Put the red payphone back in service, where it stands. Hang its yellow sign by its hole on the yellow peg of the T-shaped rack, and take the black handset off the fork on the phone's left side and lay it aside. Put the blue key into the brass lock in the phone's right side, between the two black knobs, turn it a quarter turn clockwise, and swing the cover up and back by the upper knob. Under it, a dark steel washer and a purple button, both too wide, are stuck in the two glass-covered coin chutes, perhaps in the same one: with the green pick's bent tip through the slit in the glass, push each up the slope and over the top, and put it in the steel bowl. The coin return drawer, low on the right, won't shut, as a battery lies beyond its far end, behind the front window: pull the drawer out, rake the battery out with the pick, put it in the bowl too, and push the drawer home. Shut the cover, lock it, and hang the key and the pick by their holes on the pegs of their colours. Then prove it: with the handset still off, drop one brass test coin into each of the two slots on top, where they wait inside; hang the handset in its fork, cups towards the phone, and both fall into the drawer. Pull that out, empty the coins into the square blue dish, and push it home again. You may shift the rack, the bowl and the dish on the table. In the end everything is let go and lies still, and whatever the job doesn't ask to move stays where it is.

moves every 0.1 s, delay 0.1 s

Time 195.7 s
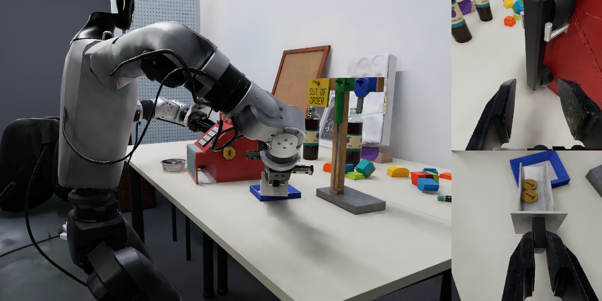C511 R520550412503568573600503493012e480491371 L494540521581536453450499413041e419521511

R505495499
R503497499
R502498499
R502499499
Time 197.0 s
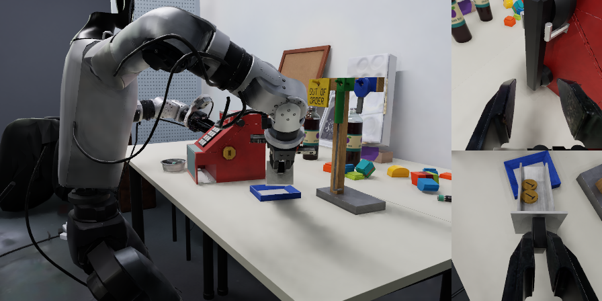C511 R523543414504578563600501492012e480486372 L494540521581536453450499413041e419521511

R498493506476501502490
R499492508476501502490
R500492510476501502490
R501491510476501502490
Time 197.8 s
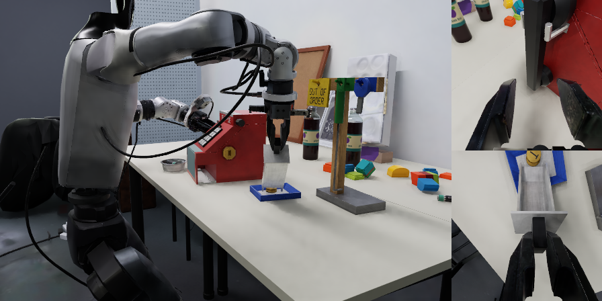C511 R523535425499598519600502494012e492483386 L494540521581536453450499413041e419521511

R503498502490501499490
R504496504490501499490
R505497502492501498490
R504498500494501498490
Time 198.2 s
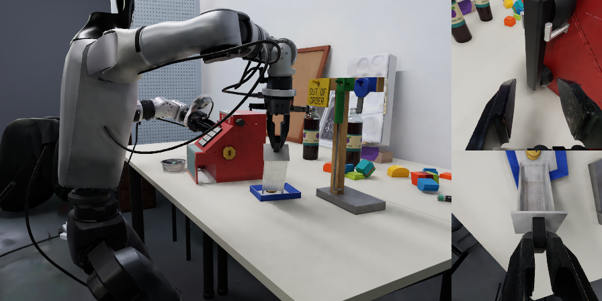C511 R523535426498600510600503493012e494482391 L494540521581536453450499413041e419521511

R504499498496500498490
R504499498497500498490
R504500498498500498490
R503500499498500497490
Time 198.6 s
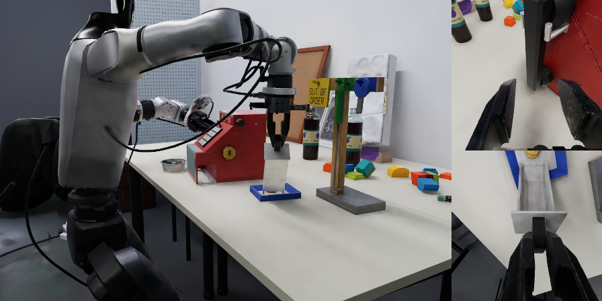C511 R523534426498600506600503492012e495482393 L494540521581536453450499413041e419521511

R503500499
hold
hold
hold
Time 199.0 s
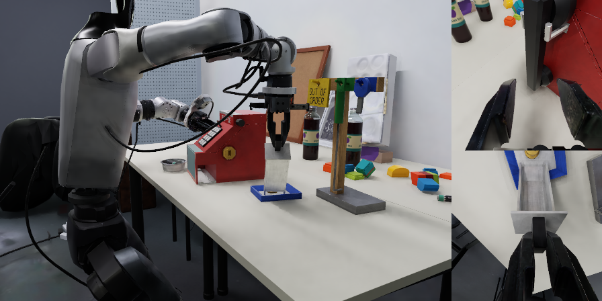C511 R523534426499600505600501493012e495482393 L494540521581536453450499413041e419521511

hold
hold
R499496493503500500490
R499491485506500500490
R497490482511499500490
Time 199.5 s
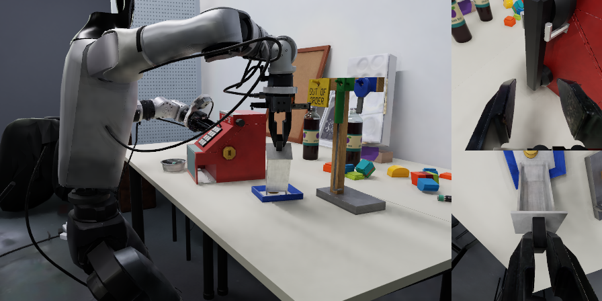C511 R524533424501600505600500491012e494481391 L494540521581536453450499413041e419521511

R495492486515498500490
R481497500522496500490
R469498513529494500490
R456509526534492500490
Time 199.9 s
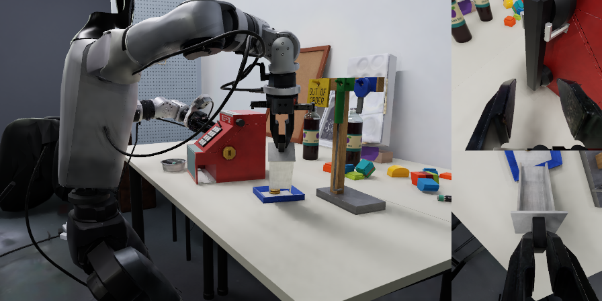C511 R522533416503598522599500488012e486481379 L494540521581536453450499413041e419521511

R452517535536491499490
R450521539537492499490
R450521539538493499490
R452524533536495500490
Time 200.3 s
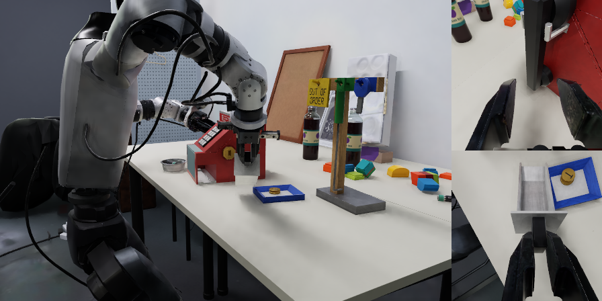C511 R507541421500586552600503496012e475479370 L494540521581536453450499413041e419521511

R456526528534496499490
R464525522527496499490
R472524515522498499490
R484513508513499500490
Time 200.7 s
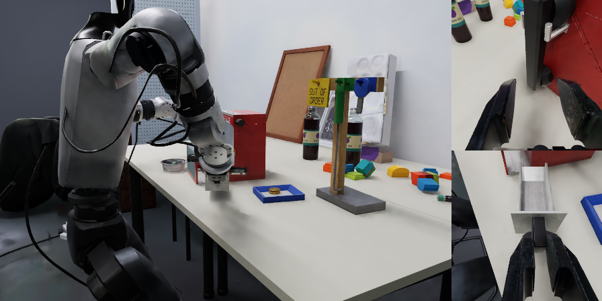C511 R492553431497561579600503501012e477487369 L494540521581536453450499413041e419521511

R492503502506500500490
R498497500
R495497501
R495497501502500503490
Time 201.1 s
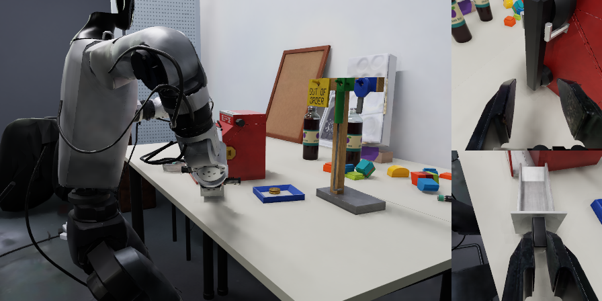C511 R489557433498553585600500503012e478494370 L494540521581536453450499413041e419521511

R495497501502500503490
R497497500
R498499500
hold
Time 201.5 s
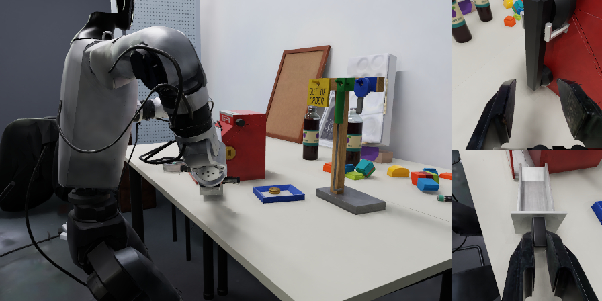C511 R489556433497552585600501503012e478494370 L494540521581536453450499413041e419521511

hold
hold
hold
R498500503
R497500505
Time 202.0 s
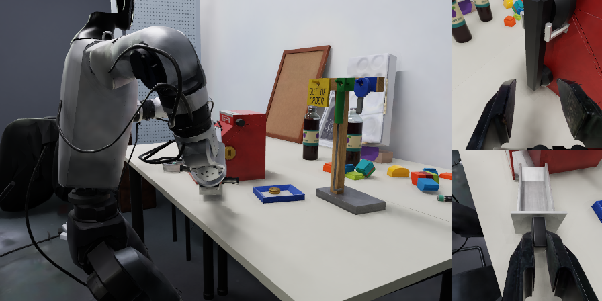C511 R488556433497552586600502502012e478493370 L494540521581536453450499413041e419521511

R498501505
R498502506
R498501508
R498501507
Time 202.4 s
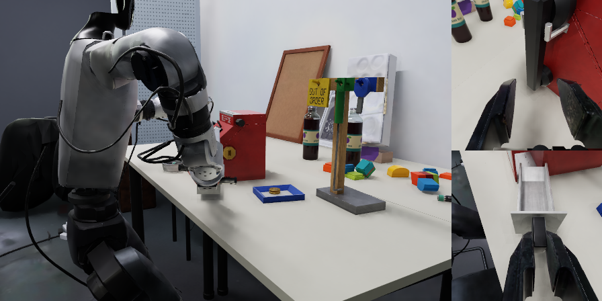C511 R487556435497551586600503502012e478494370 L494540521581536453450499413041e419521511

R499500504
hold
R497500501
R495500500
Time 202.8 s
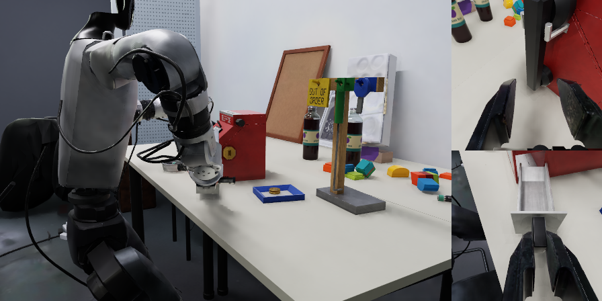C511 R487557436497551586600504501012e479494370 L494540521581536453450499413041e419521511

R493500499500498498490
R492501497
R497501499500495499490
R502500501500493499490
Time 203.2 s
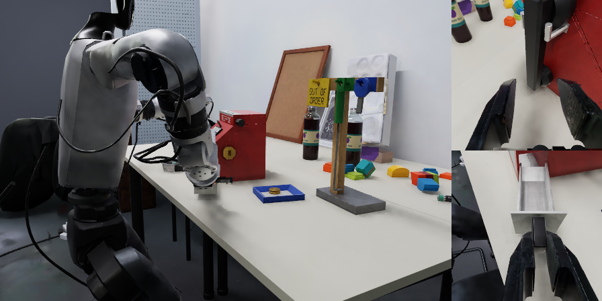C511 R485557436498551586600502501012e478494370 L494540521581536453450499413041e419521511

R503501502499493500490
R503501502499493501490
R503501503500492501490
R503501503500493500490
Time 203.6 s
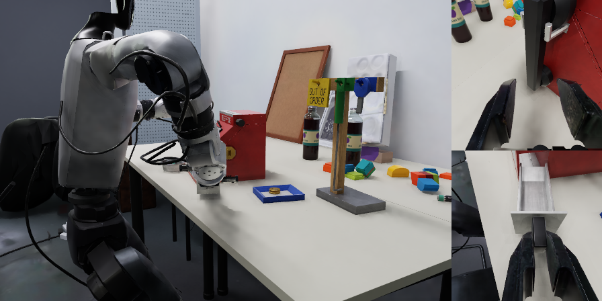C511 R487557436493552585600501508012e479495371 L494540521581536453450499413041e419521511

R503501503500493500490
R504500504500493500490
R503501504500493500490
R502501505500494500490
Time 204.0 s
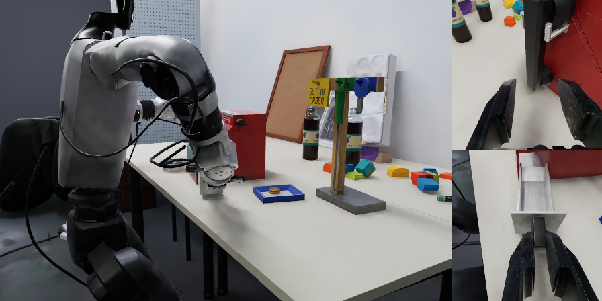C511 R489557437487552585599501514012e481496372 L494540521581536453450499413041e419521511

R501501507500495500490
R500500506500495500490
R501500507500495500490
R502500508500495500490
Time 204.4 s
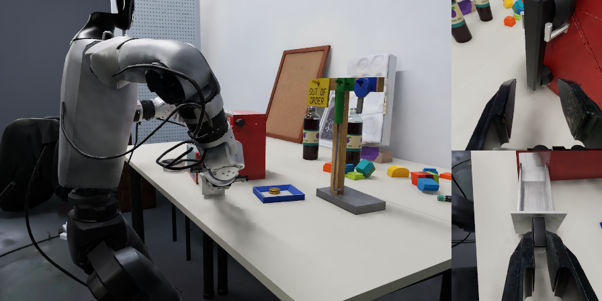C511 R490558438484552584598501519012e482498373 L494540521581536453450499413041e419521511

R501500507500495501490
R501500507500496500490
R502500508500495500490
R502500507500496500490
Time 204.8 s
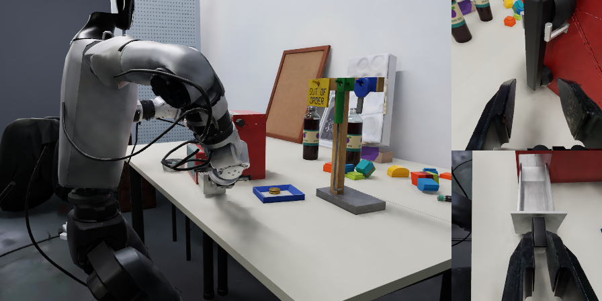C511 R491558440480552583597501522012e483499375 L494540521581536453450499413041e419521511

R501500507
R500500508
R499501508
R500501505
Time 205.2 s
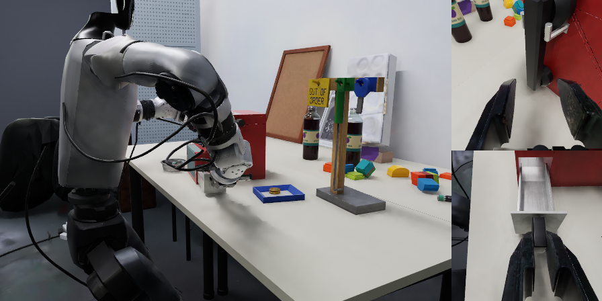C511 R491558443478551583597502525012e484500376 L494540521581536453450499413041e419521511

R501500503
hold
hold
hold
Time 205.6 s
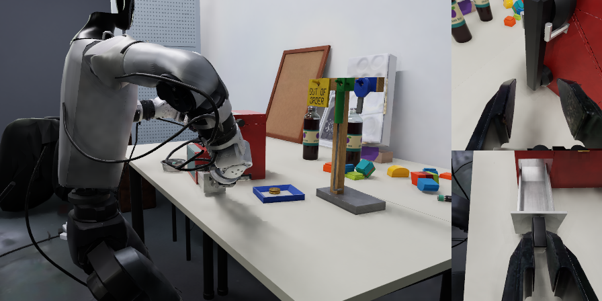C511 R491558443478551583597502525012e484500376 L494540521581536453450499413041e419521511

hold
hold
hold
hold
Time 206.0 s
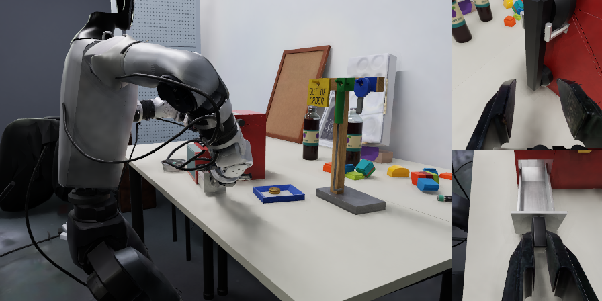C511 R491558444477551583597502525012e485501377 L494540521581536453450499413041e419521511

hold
R496500512
R493500525
R490500533
R491500531
R493500521
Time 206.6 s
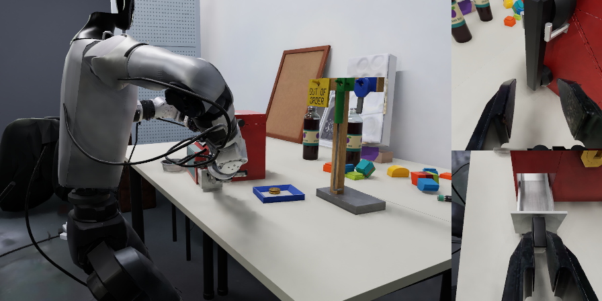C511 R489558452477551583597502526012e487502380 L494540521581536453450499413041e419521511

R495500517
R495500516
R495500516
R496500513
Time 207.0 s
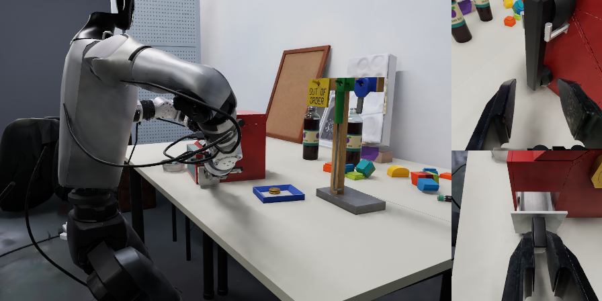C511 R487558459477552583597501526012e489505383 L494540521581536453450499413041e419521511

R497500510
R497500509
R497500508
R497500508
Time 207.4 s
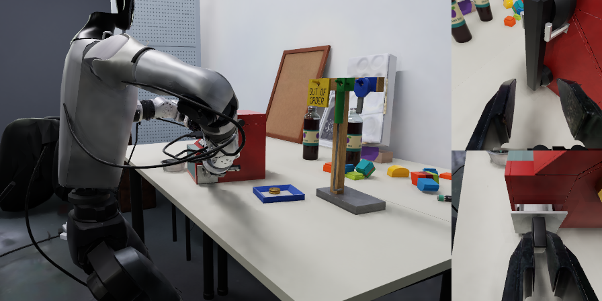C511 R486558463477552583597501526012e490506386 L494540521581536453450499413041e419521511

R497500508
R497500507
R498500504
R497500503
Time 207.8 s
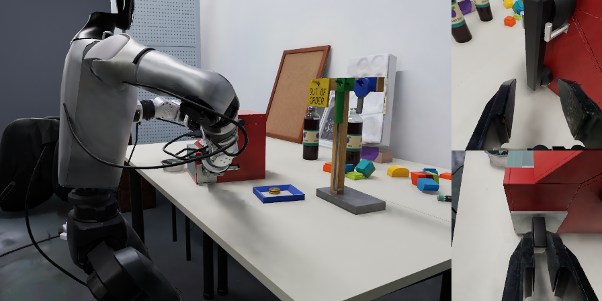C511 R486558465477552582597501526012e491506387 L494540521581536453450499413041e419521511

R498500502
R498500502
R498500503
R497500503
R498501502
R498500502
R498500502500500501539
R498500503500500501539
R499499502501500500529
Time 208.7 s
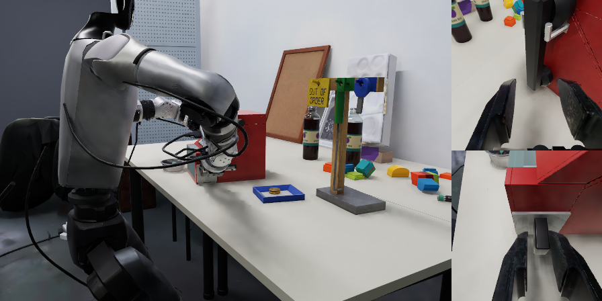C511 R485558465477552582596501526021e491506388 L494540521581536453450499413041e419521511

R501499501501500500509
hold
hold
hold
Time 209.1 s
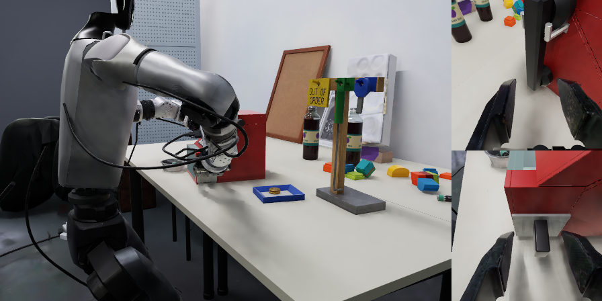C511 R485558466477552582596502526049e491506387 L494540521581536453450499413041e419521511

R504492486
R508484473
R508477465
R506474467
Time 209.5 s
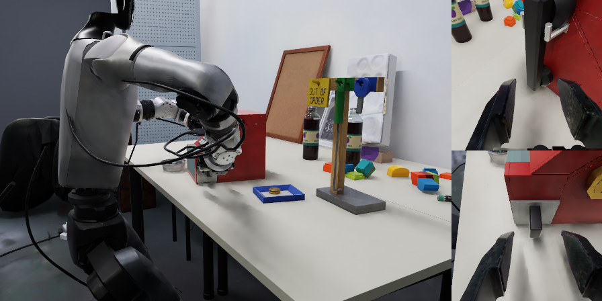C511 R488555459478553582597501525049e489503383 L494540521581536453450499413041e419521511

R503482480
R499491493
R498497500
hold
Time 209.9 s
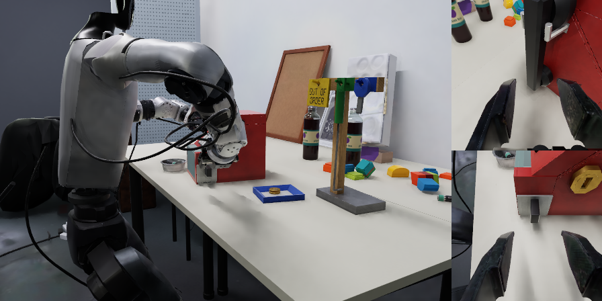C511 R489550452477552582596501526049e486497378 L494540521581536453450499413041e419521511

hold
hold
hold
hold
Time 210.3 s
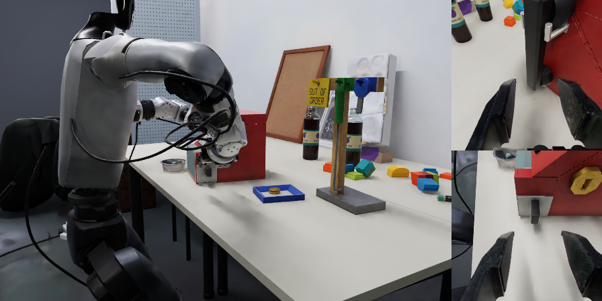C511 R489550452477551583596502526049e486497378 L494540521581536453450499413041e419521511

hold
hold
hold
hold
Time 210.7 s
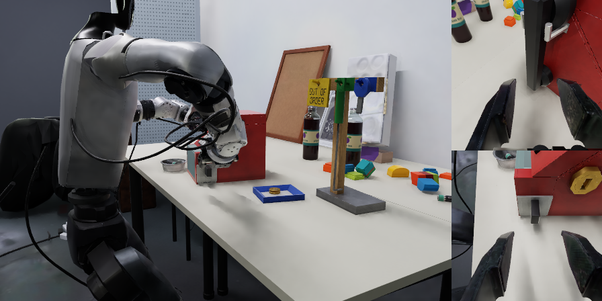C511 R489550452477551583597502526049e486497378 L494540521581536453450499413041e419521511

hold
hold
hold
hold
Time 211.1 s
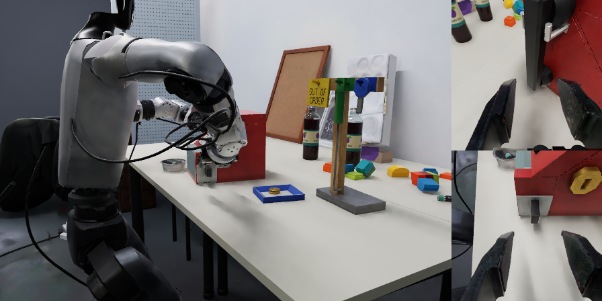C511 R489550452477551583597502526049e486497378 L494540521581536453450499413041e419521511

done
